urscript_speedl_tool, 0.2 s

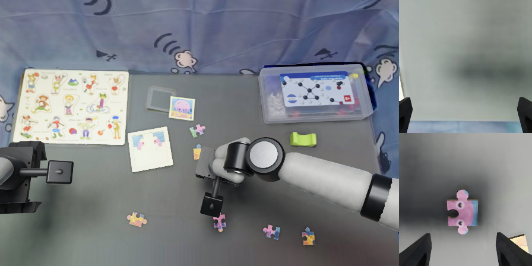R 53 700 108, -1 100 0, -97 -1 24, 53. L -337 606 74, 0 100 0, 3 0 -100, 89. Camera 743, 1 96 29, 100 -1 0

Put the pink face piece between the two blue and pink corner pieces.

speedl(in_tool([0.002, -0.003, 0.013, 0.00, 0.00, 0.00]), a=5) # right
rq_move(104) # right
speedl(in_tool([0.000, 0.000, 0.000, 0.00, 0.00, 0.00]), a=5) # left
rq_move(2) # left
